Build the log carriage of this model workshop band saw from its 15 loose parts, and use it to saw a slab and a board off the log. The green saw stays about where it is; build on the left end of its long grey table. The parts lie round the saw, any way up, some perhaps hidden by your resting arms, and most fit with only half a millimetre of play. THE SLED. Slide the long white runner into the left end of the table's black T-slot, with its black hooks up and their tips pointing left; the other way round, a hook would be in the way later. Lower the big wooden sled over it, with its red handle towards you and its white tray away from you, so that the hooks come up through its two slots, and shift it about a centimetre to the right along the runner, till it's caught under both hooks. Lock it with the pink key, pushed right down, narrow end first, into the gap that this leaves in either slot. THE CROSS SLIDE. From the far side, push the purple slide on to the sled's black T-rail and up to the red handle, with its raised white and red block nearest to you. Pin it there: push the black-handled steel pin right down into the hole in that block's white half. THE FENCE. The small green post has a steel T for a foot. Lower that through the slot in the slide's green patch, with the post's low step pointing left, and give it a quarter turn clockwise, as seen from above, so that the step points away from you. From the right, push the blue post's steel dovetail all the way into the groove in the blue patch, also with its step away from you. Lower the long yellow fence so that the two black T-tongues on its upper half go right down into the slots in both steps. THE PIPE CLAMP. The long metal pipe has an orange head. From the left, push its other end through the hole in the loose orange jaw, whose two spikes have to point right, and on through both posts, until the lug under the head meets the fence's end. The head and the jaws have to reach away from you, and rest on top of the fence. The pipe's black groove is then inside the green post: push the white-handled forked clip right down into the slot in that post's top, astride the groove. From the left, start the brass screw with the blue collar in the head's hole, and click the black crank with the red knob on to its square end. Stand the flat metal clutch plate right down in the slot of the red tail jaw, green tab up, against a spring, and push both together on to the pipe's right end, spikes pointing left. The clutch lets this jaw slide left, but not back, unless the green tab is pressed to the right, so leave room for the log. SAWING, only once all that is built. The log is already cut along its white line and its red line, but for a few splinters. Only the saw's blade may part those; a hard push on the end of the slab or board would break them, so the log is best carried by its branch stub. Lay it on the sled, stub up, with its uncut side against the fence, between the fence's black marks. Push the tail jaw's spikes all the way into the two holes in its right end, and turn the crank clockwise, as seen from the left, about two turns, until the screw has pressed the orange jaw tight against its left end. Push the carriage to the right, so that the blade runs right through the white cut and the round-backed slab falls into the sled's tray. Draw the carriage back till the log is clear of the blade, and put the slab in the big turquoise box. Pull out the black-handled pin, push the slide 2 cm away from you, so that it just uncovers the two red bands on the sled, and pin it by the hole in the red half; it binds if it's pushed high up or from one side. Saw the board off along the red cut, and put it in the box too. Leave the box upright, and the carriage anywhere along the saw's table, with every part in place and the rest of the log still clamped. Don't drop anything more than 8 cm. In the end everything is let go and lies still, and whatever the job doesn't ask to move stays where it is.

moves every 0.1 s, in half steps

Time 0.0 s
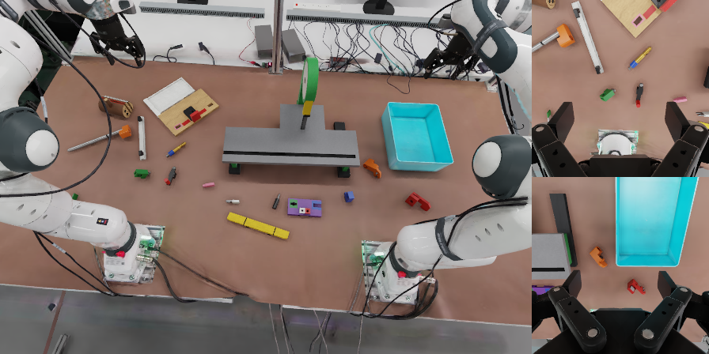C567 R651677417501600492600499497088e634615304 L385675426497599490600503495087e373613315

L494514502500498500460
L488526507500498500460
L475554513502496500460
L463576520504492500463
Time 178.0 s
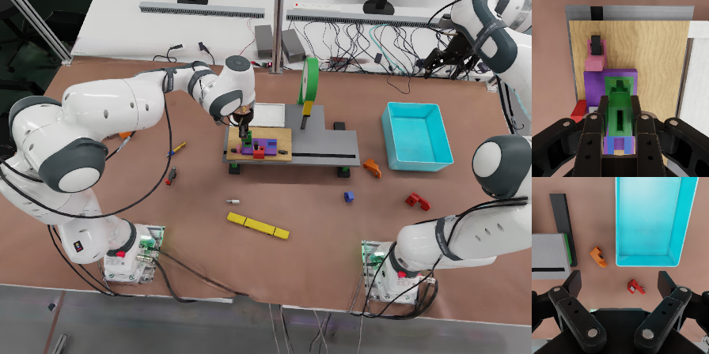C567 R651677417501600492600499497088e634615304 L485726392500600501503499600023e399619317

L496508500
L496508500
L496508500
L496508500
L496508500
L496508500
L496508500
L496506500
L498502500
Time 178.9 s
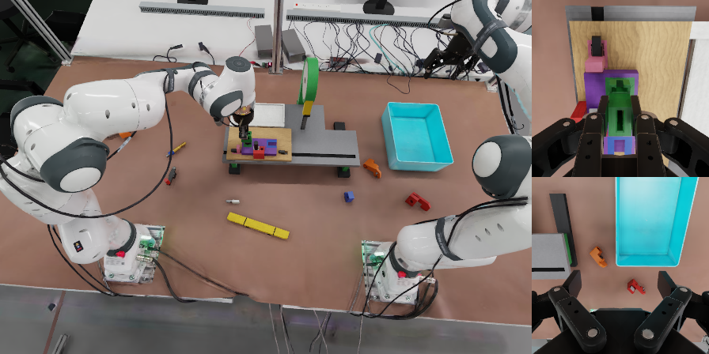C567 R651677417501600492600499497088e634615304 L484727392500600501503499600023e399619317

L498500500
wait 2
L498504500
L500508500500500504490
L498508500
L498508500
L500504500
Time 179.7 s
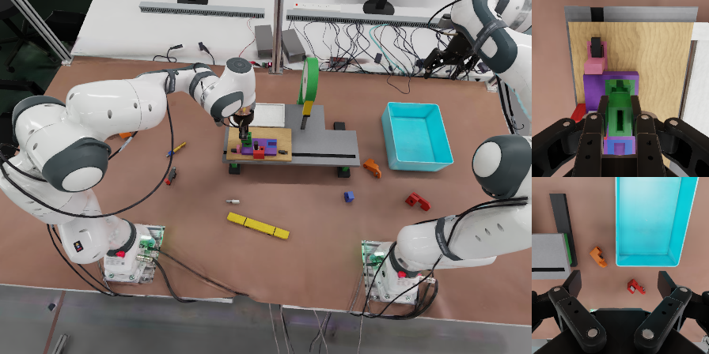C567 R651677417501600492600499497088e634615304 L484728392499600501503499600023e400619318

hold
hold
hold
hold
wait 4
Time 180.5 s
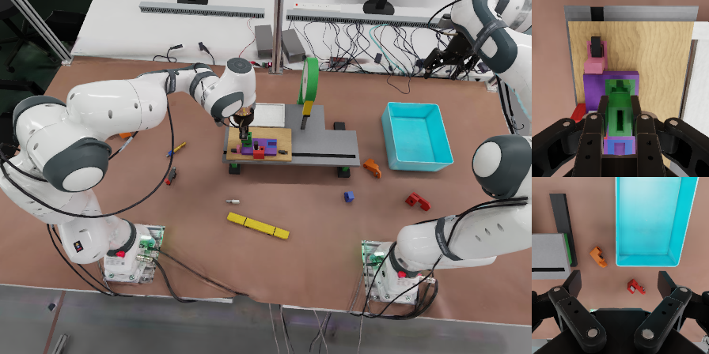C567 R651677417501600492600499497088e634615304 L485728392499600501503499600023e400619318

hold
L498504500
L496508502
L498510502
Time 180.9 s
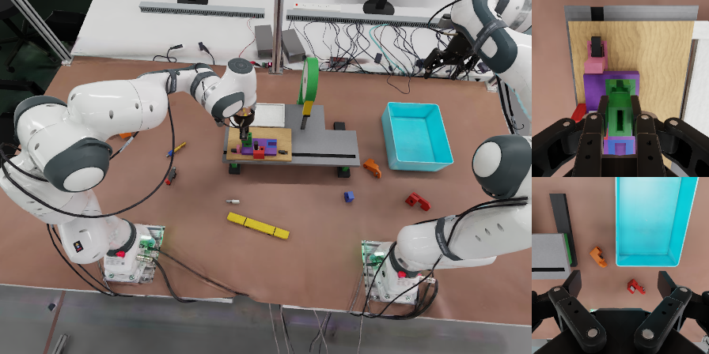C567 R651677417501600492600499497088e634615304 L485729392498600501504499600023e400620318

L498512502
L498514502
L498514502
L498512502
L498512502
L498512500
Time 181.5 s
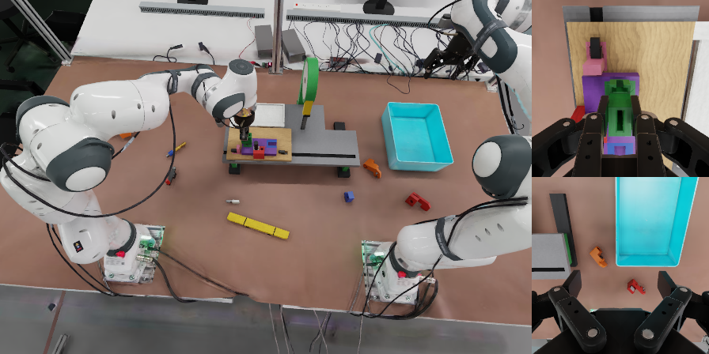C567 R651677417501600492600499497088e634615304 L484730392498600501504499600023e401620318

L498510500
L500510500
L500508500
L500508500
L500508500
L500508500
L500508500
L500508500
L500508500
L500504498
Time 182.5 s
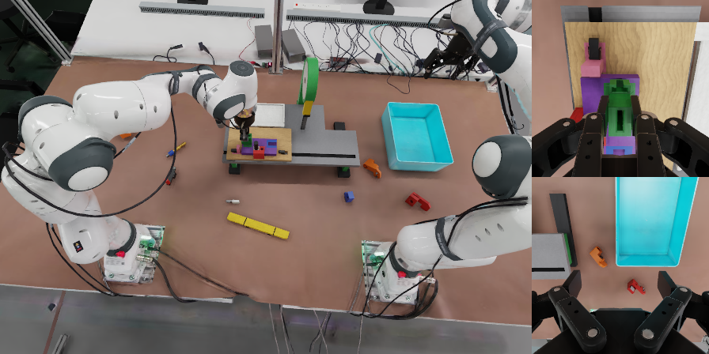C567 R651677417501600492600499497088e634615304 L484731392497600501503499600023e402620319

hold
L498494498
L498494498
L498494498
L498498498
L498502498
L498506498
L498510498
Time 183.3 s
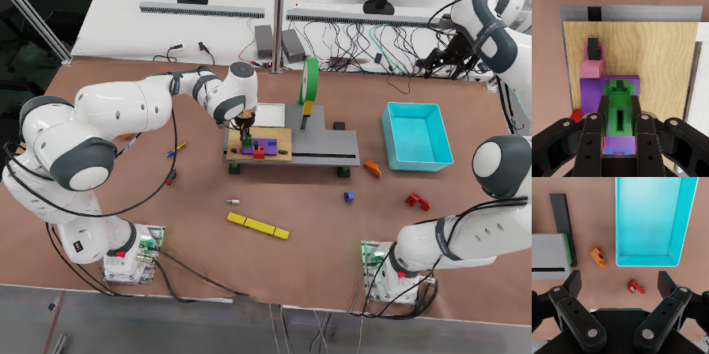C567 R651677417501600492600499497088e634615304 L484733392497600501503499600023e402621319

L498508498
L500504498
L500504498
L500504498
L500504498
L500504498
L500504498
L500504498
L500504498
L500504498
L500504498
L500504498
L500504498
L500502498500518498490
L500500500500534500490
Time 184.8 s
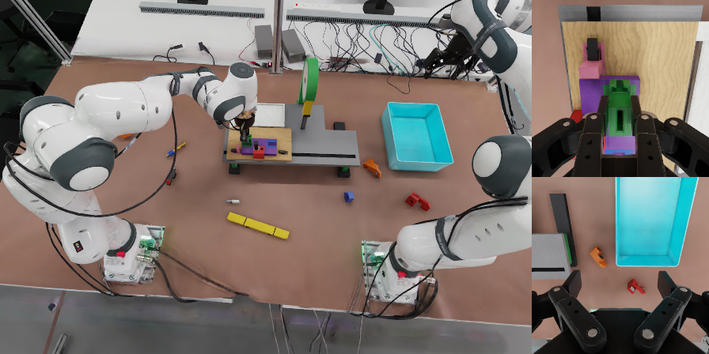C567 R651677417501600492600499497088e634615304 L484733392497600501505499600023e402621319

L500500500500550500490
L500500502500558500490
L500500502500560500490
L500500502500562498490
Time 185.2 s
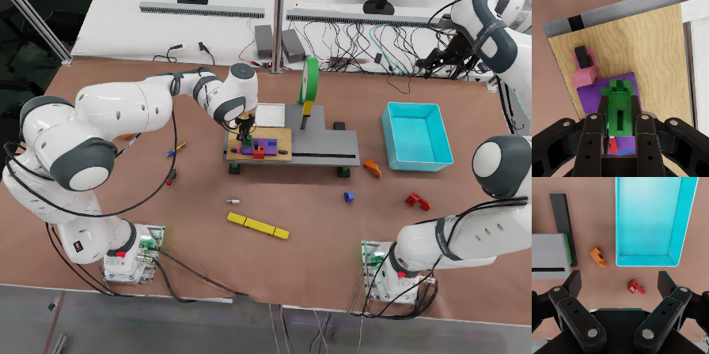C567 R651677417501600492600499497088e634615304 L485733393497600502531499595023e402621319

L500500502500562498490
L500500502500562498490
L500500502500562498490
L500500502500562498490
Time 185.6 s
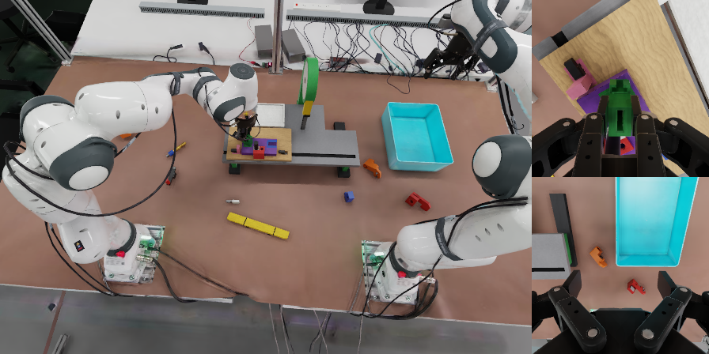C567 R651677417501600492600499497088e634615304 L485733393498600502557499582023e402621319

L500500502500562498490
L500500502500564498490
L502500502500564498490
L502500502500564498490
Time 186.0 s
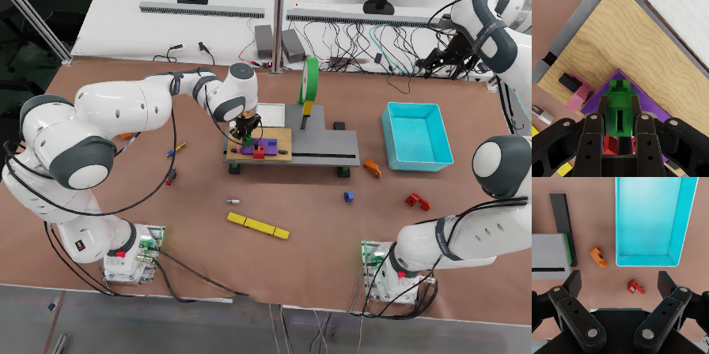C567 R651677417501600492600499497088e634615304 L485733393499600502578499562023e401621320

L502500502500562498490
L502500502502562498490
L502500500502562498490
L502500500502562498490
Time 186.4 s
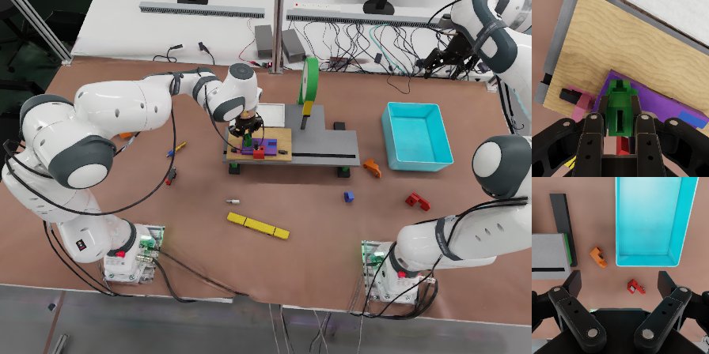C567 R651677417501600492600499497088e634615304 L486733394500600503593499537023e401621320

L502500500500562498490
L502500500500562498490
L502500500500564498490
L502500500500564498490
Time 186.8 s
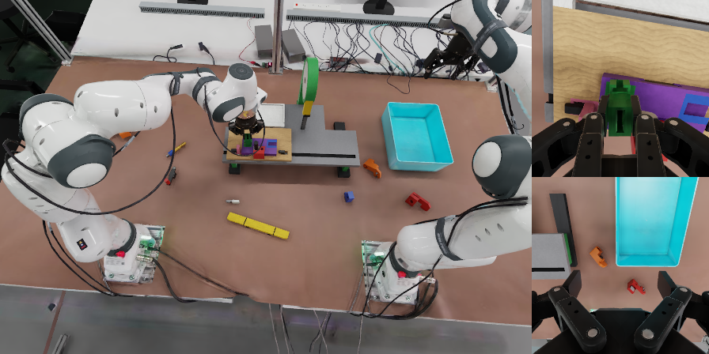C567 R651677417501600492600499497088e634615304 L486733394501600502600499508023e401621320

L500500500500546498490
L500500500500528498490
L500500500502516498490
L498500500502510498490
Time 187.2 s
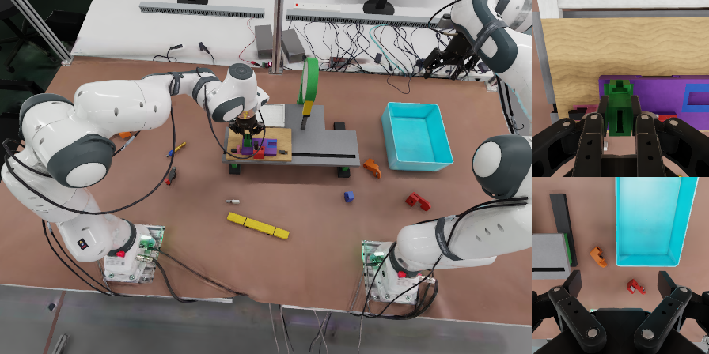C567 R651677417501600492600499497088e634615304 L486733394501600502600499496023e401621320

L498500500500510498490
L498500500500508498490
L498500500500508498490
L500498500500504500514
L500496500500498500512
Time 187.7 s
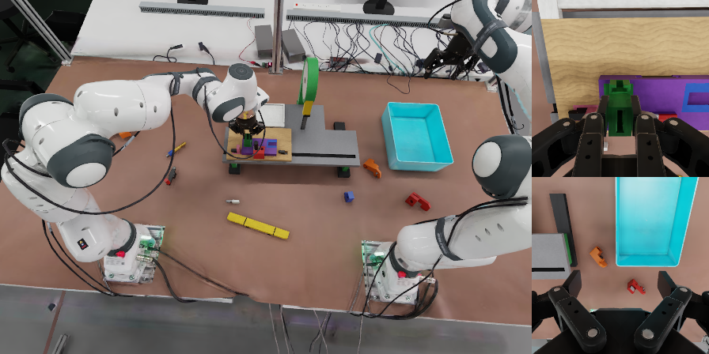C567 R651677417501600492600499497088e634615304 L486733394501600502600499495026e401621320

L500496500500498500512
L500496500500500500505
L498490500
L496484502
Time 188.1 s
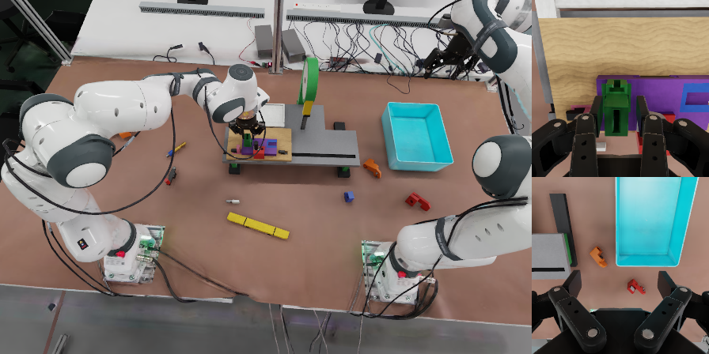C567 R651677417501600492600499497088e634615304 L487733394502600503600499496035e401621320

L496474502
L496464500
L494456500
L494452500
L490450497
L488452495
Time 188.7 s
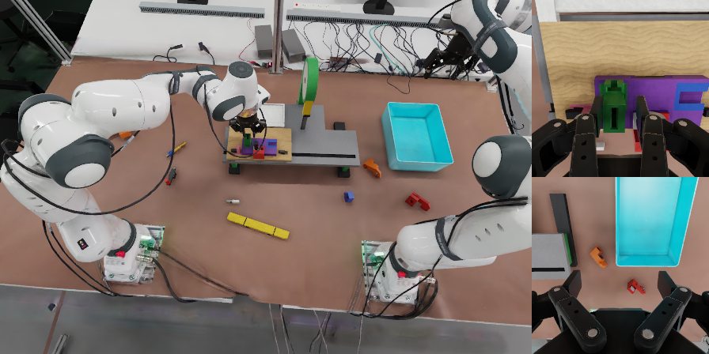C567 R651677417501600492600499497088e634615304 L488730394502600503600498496035e400620320

L488458495
L488466495
L488470495
L488474495
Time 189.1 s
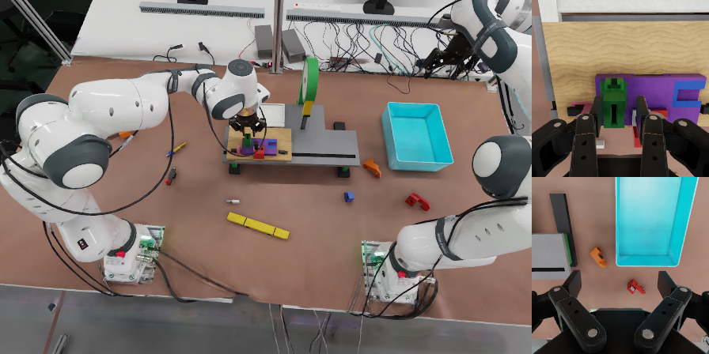C567 R651677417501600492600499497088e634615304 L488729394503600504600498496035e400620320

L488474495
L488474495
L488474495
L488474495
L490476497
L492482500
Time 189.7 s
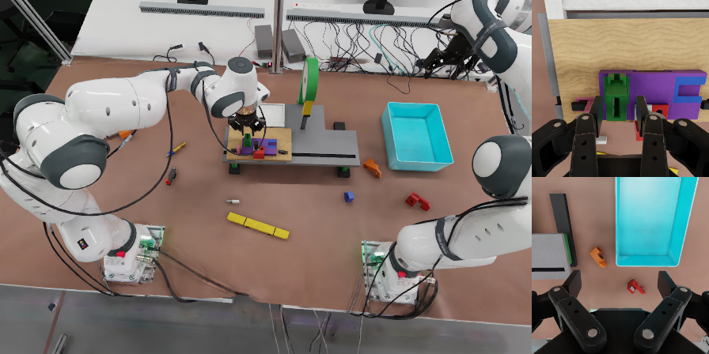C567 R651677417501600492600499497088e634615304 L487726393501600503600499496035e399619319

L494490500
hold
L500504500
L500506500
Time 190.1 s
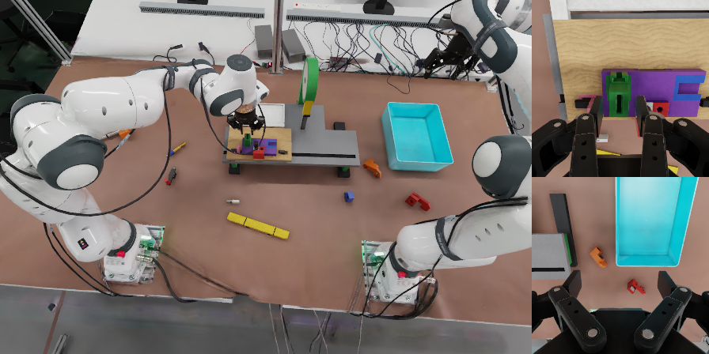C567 R651677417501600492600499497088e634615304 L486725393501600503600499496035e398619319

L500506500
L500506502
L500506502
L500506502
L500506502
L500506502
L500506502
R500500500500500500460 L500492500
R500500500500500500460 L500476500
R500500500500500500460 L490456502500496500500
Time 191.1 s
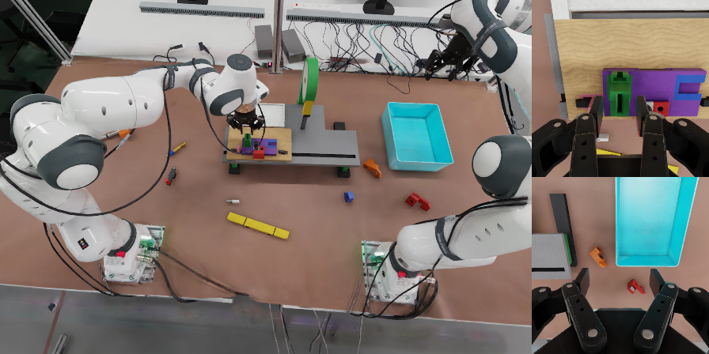C567 R651677417501600492600499497064e634615304 L486724393501600502600499496035e398619319

R500500500500500500471 L482440507500492500500
R500500500500500500485 L459430512500488498500
L441428517500484498500
L411430526500480498500
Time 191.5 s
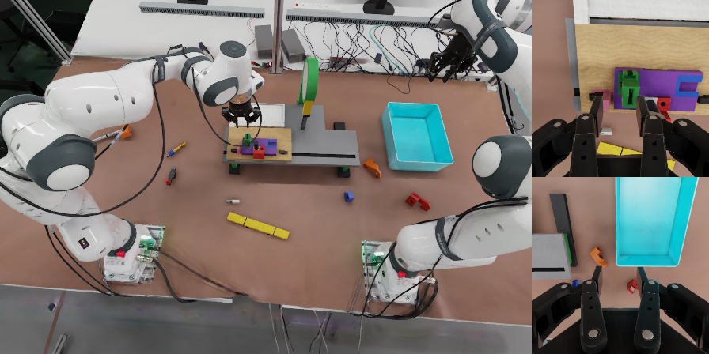C567 R651677417501600492600499497042e634615304 L481714396501600502600499501035e394617317

L387432532500476498500
L364442535498472498500
L347450534498470498500
L339462524498470498500
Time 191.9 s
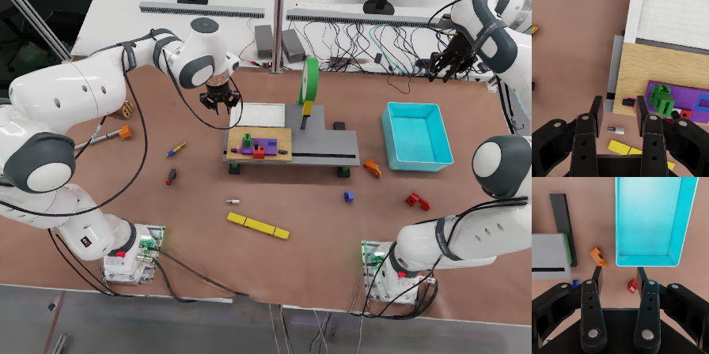C567 R651677417501600492600499497042e634615304 L462705404500600502599500514035e385614313

L337470516500470498500
L334480500500470496500
L333486486500470496500
L334496472500470496500
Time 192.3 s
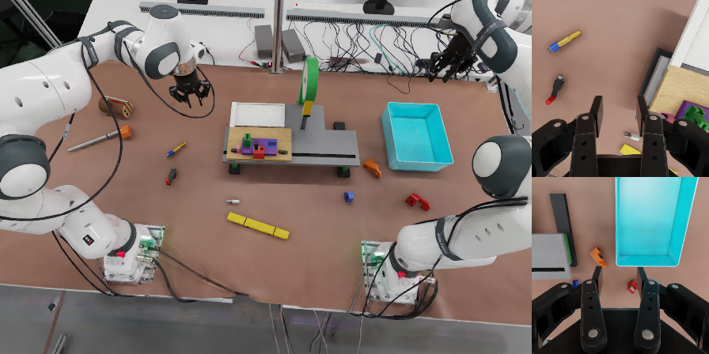C567 R651677417501600492600499497042e634615304 L436701408499600501596500529035e374612306

L338502460500472496500
L351508451500474496500
L363512447500474496500
L381514446500476496500e440506415
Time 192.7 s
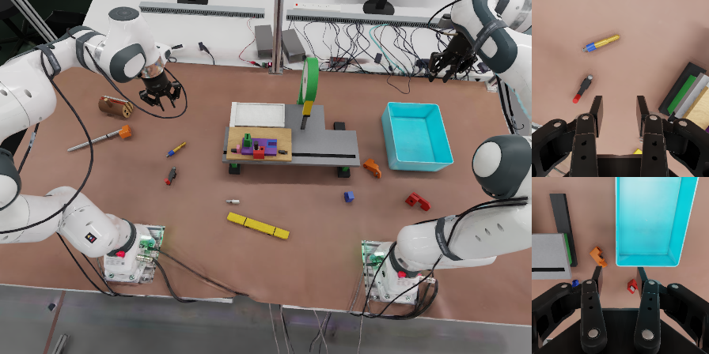C567 R651677417501600492600499497042e634615304 L413701404499600500591501542035e364611297

L397514447500480494500e450510418
L414516452502482496500
L426514456502486496500
L442512461502490498500
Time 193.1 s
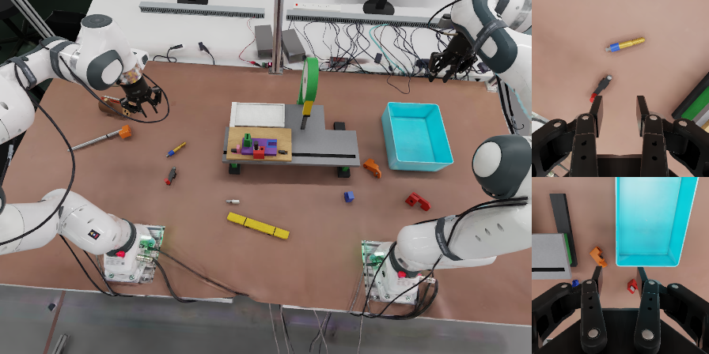C567 R651677417501600492600499497042e634615304 L398703399499600499587501550035e359612288

L454510466502492496500
L469508474502494496500
L477508477502496496500
L487506483
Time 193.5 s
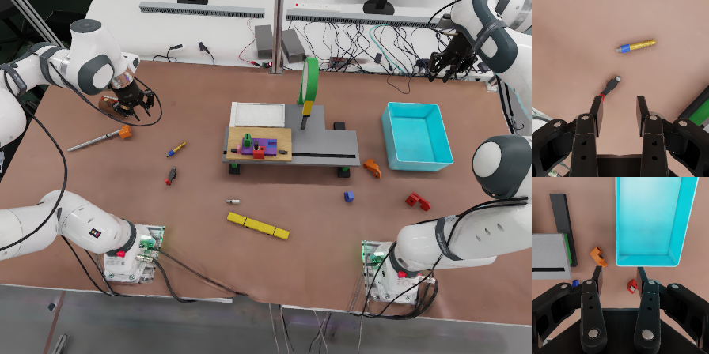C567 R651677417501600492600499497042e634615304 L393704396499600499585501552035e357613284

L495504486
L500502490
L502502492
L502502492
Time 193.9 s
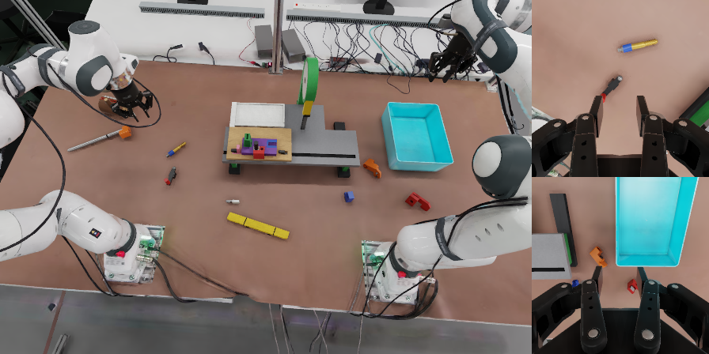C567 R651677417501600492600499497042e634615304 L392704395499600499585501553035e357613283

L502502494
L504502494
L504502496
L504500496
L504500496
L504500496
L504500496
L504502496
L504502496
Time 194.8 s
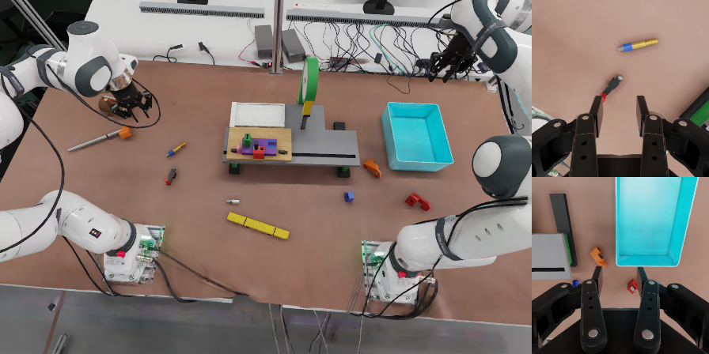C567 R651677417501600492600499497042e634615304 L392704395500600499585501553035e356613283

L504502498
L506502500
L506502502
L506502502
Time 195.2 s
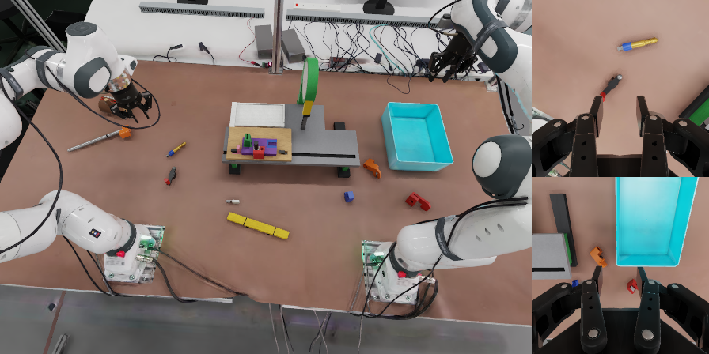C567 R651677417501600492600499497042e634615304 L392704394501600499585500553035e356613282

R494498496e498498494 L504500502
R473494485502498500500e495494478
R444488469504498498500e490486452
R411480444508496498500e486480417
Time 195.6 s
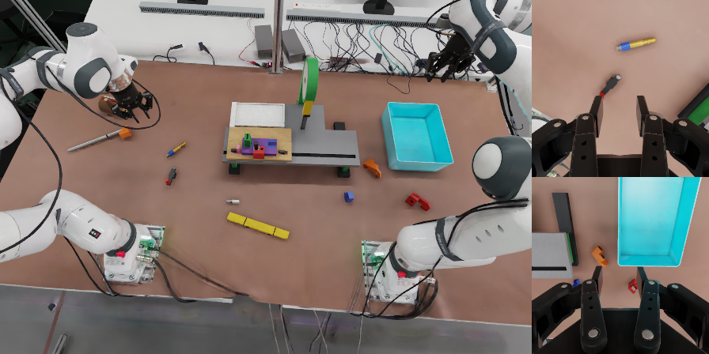C567 R647676416501600492600499498042e634615301 L392704394501600500585499553035e355613282

R380478416512496497500e486476379
R362480389516494495500e492478344
R355488361520494495500e503484316
R360502339522492495500e520498295
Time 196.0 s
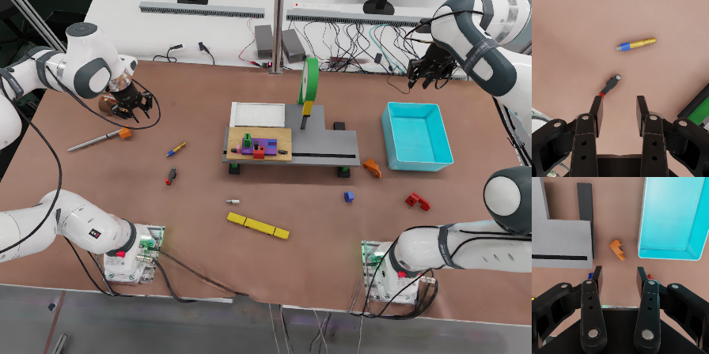C567 R625672403501600497600499501042e633612285 L392704394501600500585499553035e355614282

R371520322524492495500e541516286
R387540313526492495500e561536285
R403558313526492497500e584558292
R421574318528492499500e600578307
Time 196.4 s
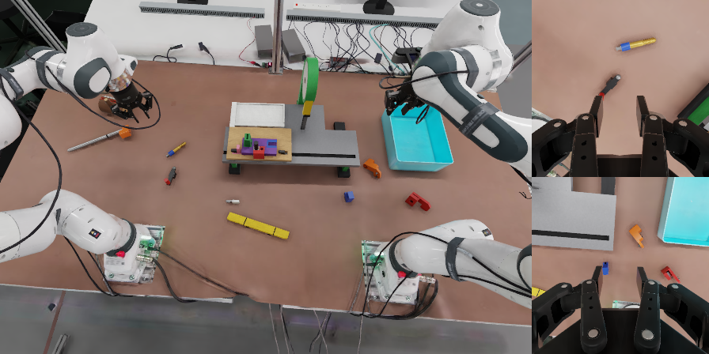C567 R605676377502600506600498506042e639616258 L392704394501600500585499553035e355614282

R437586329528492501500e613594326
R454592346528492501500e621606348
R467594365526492503500e620612374
R478590389526494505500e613612398
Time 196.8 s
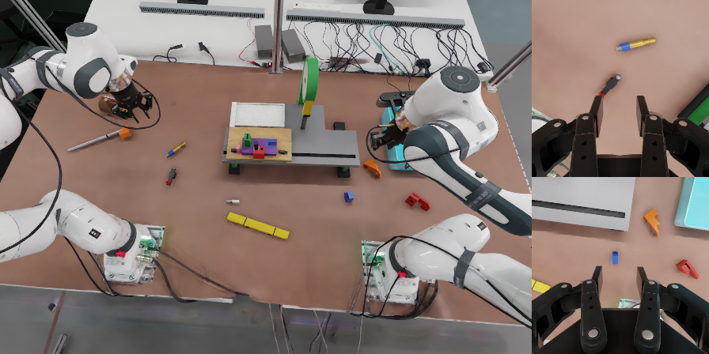C567 R596688354501599516599497510042e654627238 L392704394501600500585499553035e355614282

R486580415522494505500e600606421
R493564438520496505500e583590442
R498544462516498505500e560568461
R501522484512500503500e537546474
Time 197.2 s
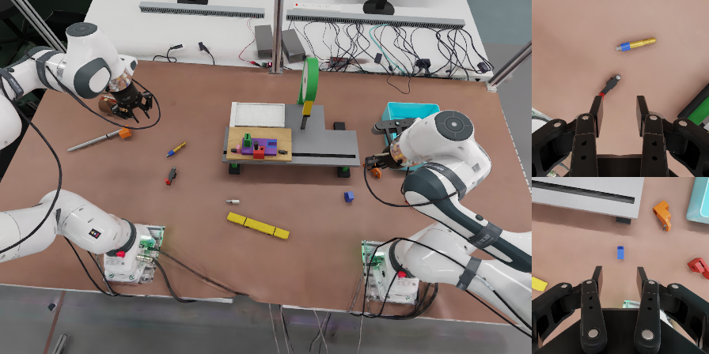C567 R594698343498598522599499512042e665638230 L392704394501600500585499553035e355614282

R502506496510500501500
R502498504508500500500
R502496506508500500500
R502498506508500500500
R502498506506500500500
R502498504506500500500
R502498504506500500500
R502498504506500500500
R502498504506500500500
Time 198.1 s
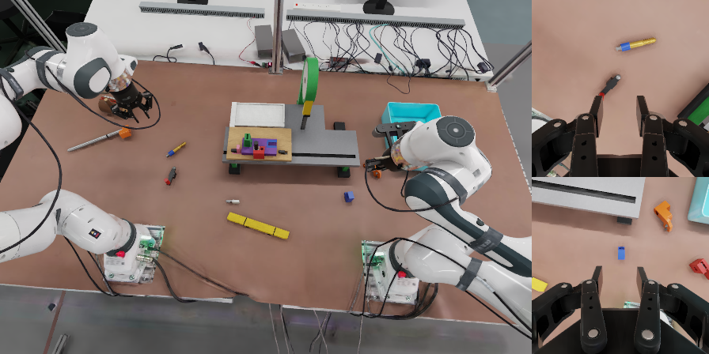C567 R594699343498597523599499513042e666640229 L392704394501600500585499553035e355614282

R502498504506500500500
hold
hold
hold
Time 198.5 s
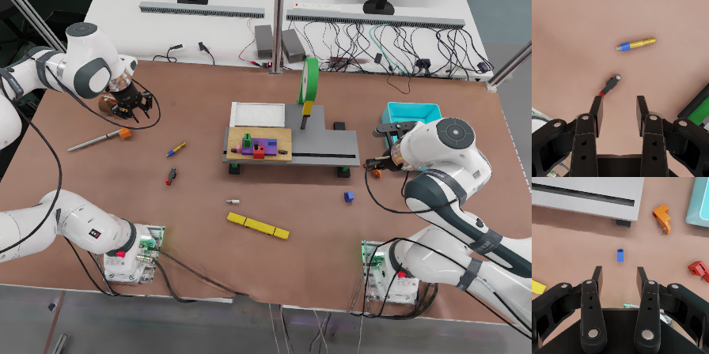C567 R594699343498597525599499513042e667641229 L392704394501600500585499553035e355614282

hold
hold
R500508502
R500518502
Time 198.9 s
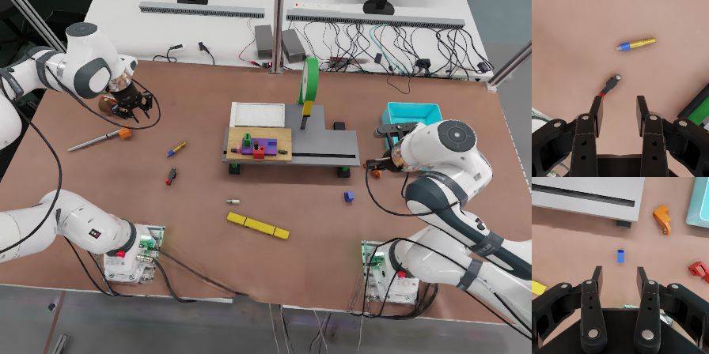C567 R594699343497596526599499513042e668642228 L392704394501600500585499553035e355614282

R500538502
R500554502
R502582502
R502604502
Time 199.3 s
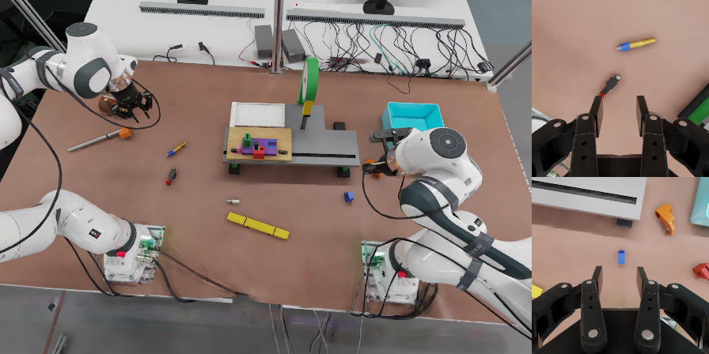C567 R594707343497596527599499513042e668642229 L392704394501600500585499553035e355614282

R504622502
R506602500496502498500
R502594502496502498500
R496604498e784616858
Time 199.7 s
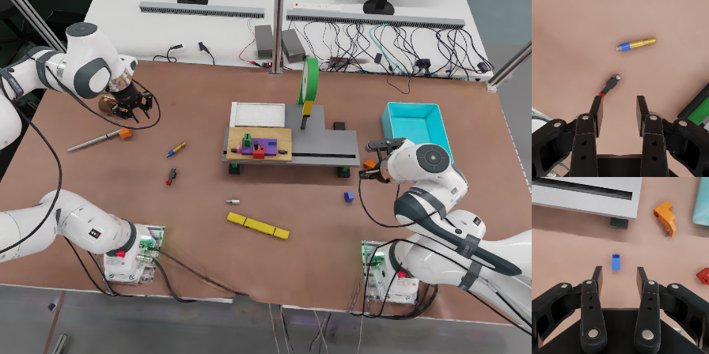C567 R597719346499595530599497511042e674643235 L392704394501600500585499553035e355614282

R484592491490498502500e763618843
R479586479488496503500e715616800
R479566479490498502500e652608731
R487538485492498502500e587586644
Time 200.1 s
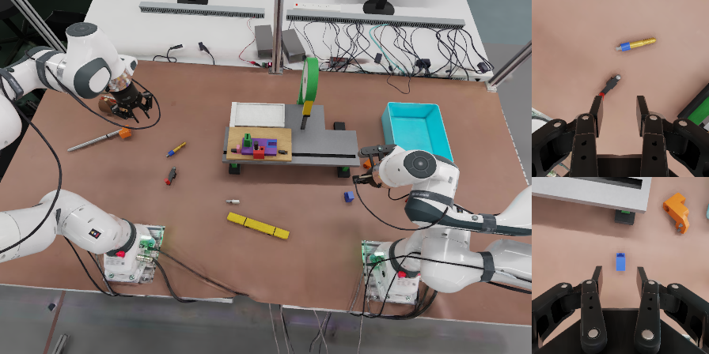C567 R593730344497596527599499513042e700651268 L392704394501600500585499553035e355614282

R504512494
R526498507
R537498514500506494500
R537502512500506492500
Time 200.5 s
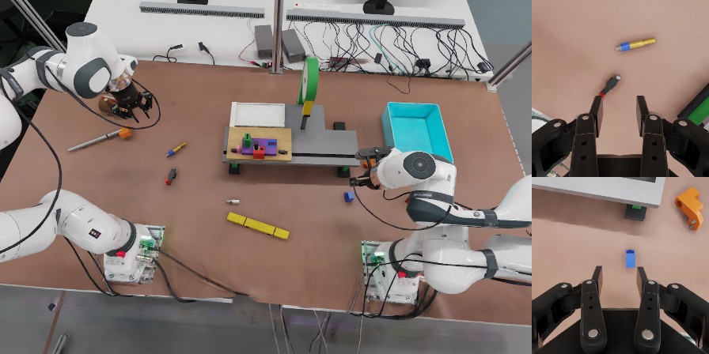C567 R590730343494596526599502514042e704657277 L392704395501600500585499553035e355614282

R535504510500504492500
R532504508500502492500
R530504506500502492500e495494478
R530504504498502492500e495494478
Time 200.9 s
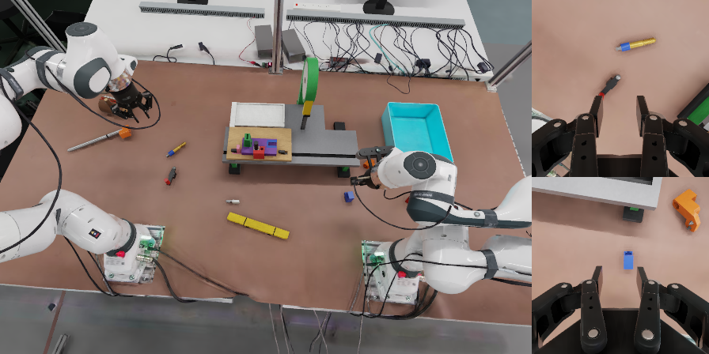C567 R591730343495596527599502513042e704657276 L392704395501600500585499553035e355614282

R528504503498502492500e495492478
R528504503498502492500
R526504503498502492500
R530498504498504492500e495492474
R541484510498504492500e488484453
R553460515498508490500e476472421
R563434521496510490500e458458384
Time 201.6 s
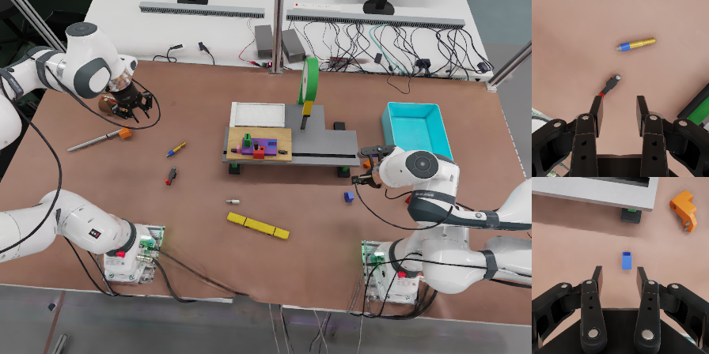C567 R592728344495596527599502512042e703657271 L392704395501600500585499553035e355614282

R569408523496510490500e435444353
R567394523496508490500e410434336
R555388515496506490500e386424334
R534394506496504490500e362418345
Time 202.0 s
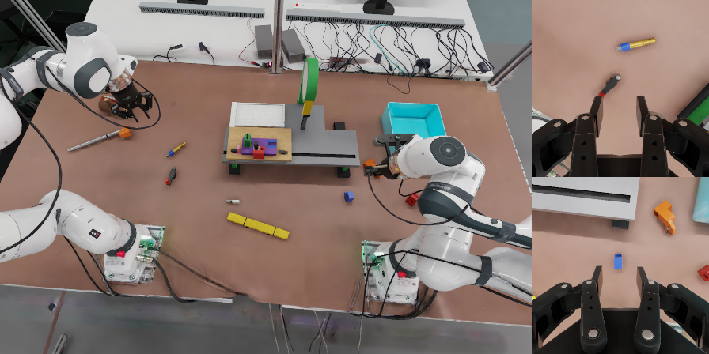C567 R599712345495596528600503509042e695653250 L392704395501600500585499553035e355614282

R510404500494500490500e347414365
R486420499494496490500e343416394
R470438499494494490500e350420421
R464456502492492492500e367428449
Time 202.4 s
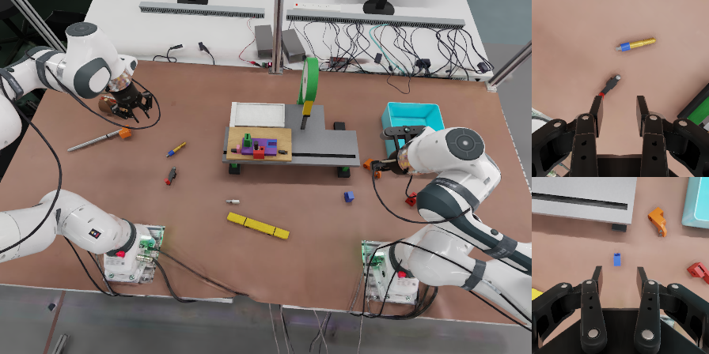C567 R598699343497595530600500509042e678648231 L392704395501600500585499553035e355614282

R468472504490492495500e399438475
R476484507490494497500e430450496
R482492507490496499500
R484496505490496500500
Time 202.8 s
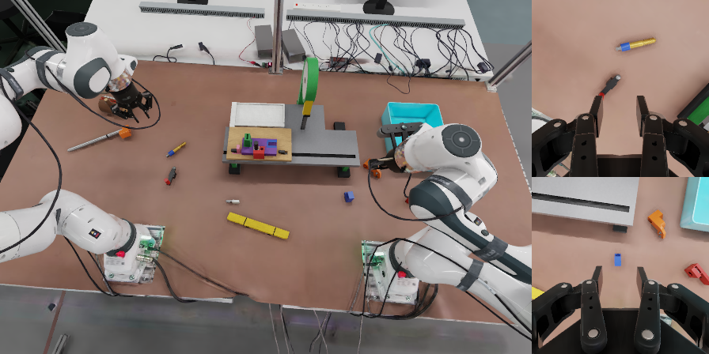C567 R596697343499595530599498510042e670644227 L392704395501600500585499553035e355614282

R486498503490496500500
R486498503490496500500
R486498503490496500500
R486498503490496500500
R486498503490496500500
R486498505490496500500
R490498506492498498500
